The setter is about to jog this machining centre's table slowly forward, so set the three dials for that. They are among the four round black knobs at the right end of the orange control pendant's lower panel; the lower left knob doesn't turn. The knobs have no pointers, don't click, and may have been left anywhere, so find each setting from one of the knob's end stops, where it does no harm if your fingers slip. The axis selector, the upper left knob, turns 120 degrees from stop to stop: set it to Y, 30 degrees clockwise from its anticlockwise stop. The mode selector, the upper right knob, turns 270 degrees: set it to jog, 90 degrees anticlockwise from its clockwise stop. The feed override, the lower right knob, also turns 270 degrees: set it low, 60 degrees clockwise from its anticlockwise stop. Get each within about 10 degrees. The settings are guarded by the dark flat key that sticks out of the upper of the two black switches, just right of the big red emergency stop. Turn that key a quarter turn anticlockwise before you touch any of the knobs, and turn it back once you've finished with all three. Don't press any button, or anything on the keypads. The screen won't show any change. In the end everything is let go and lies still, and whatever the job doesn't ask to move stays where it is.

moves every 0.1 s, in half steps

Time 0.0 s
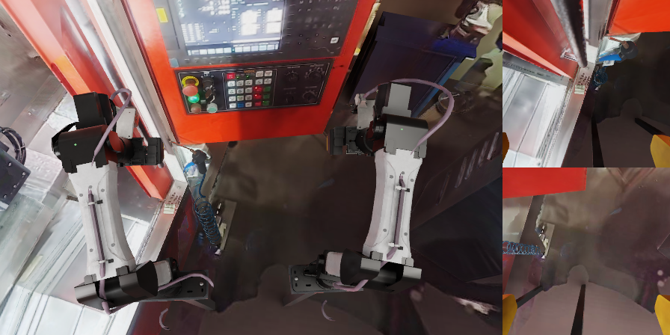C562 R567664353500588548600499502094 L430665346497588547600501504094

R489510503508508515468 L531492507510504509460
R478518506515514529468 L563484513519508516460
R457528511528528556484 L605472517536512529467
R444528514539538577500 L626460518548510538485
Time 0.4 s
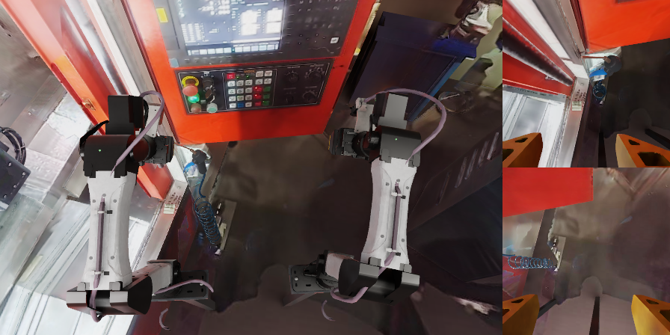C562 R564670356492581558599513495062 L446662351496581559599511491045

R436528513543544593500 L618460516554504544493
R434528515540546602500 L594464522557498547500
R437526518536544608500 L566470525559494550500
R443526519533544611500 L549466524562496553500
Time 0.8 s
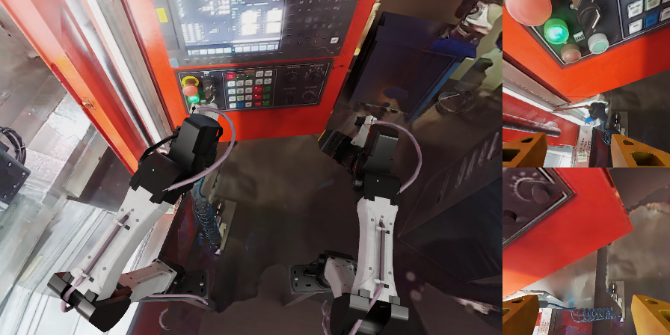C562 R557675362479551583581557486062 L470657356492556583593534487041

R450524523530542614500 L530466519563498557500
R455522527530540616500 L519468516559502562500
R469522529523538610500 L502480509551502564500
R486524529517540602500 L495490505541504568500
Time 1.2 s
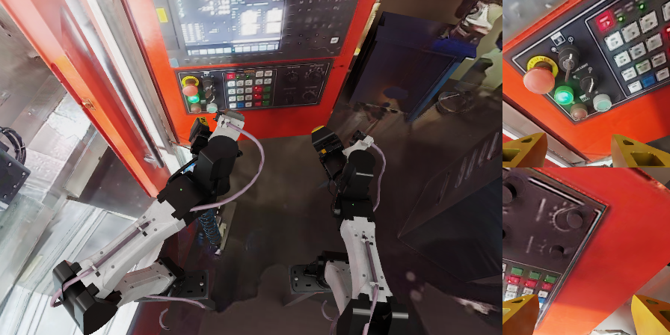C562 R549676368475515596540592497062 L478652361488517598585552501041

R502518530512536584500 L489502501528504562500
R511518526506532568500 L490506499519504557500
R515514529500524546500 L490506512509504542500
R512508532499516527500 L492504523501502527500
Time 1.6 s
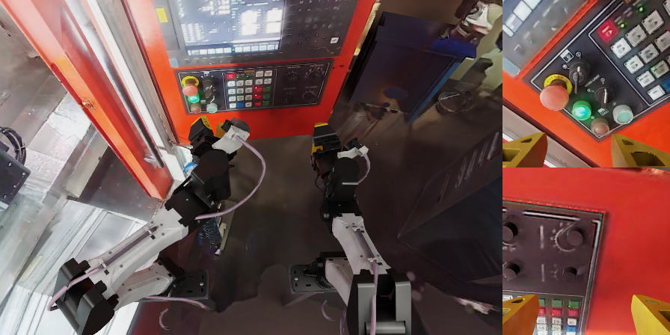C562 R548679372485504599511599498062 L477652363487502599572569508041

R507502533498510514500 L494500529500502516500
R502490532502506509500 L502500530500504508500
R496476528507504506500 L503494526501506504500
R495462526509502505500 L502488521
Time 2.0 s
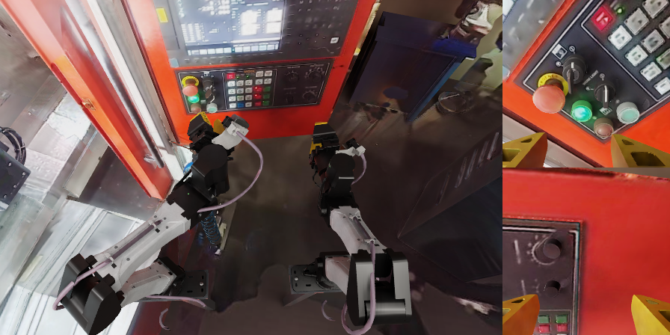C562 R549684376488508599507600493062 L475654367486503599567574507041

R496460522510502503500 L503482518504506499500
R497460520510502503500 L506478514505504497500
R497462518510502503500 L505476512505504497500
R496462513512502503500 L504474509505504495500
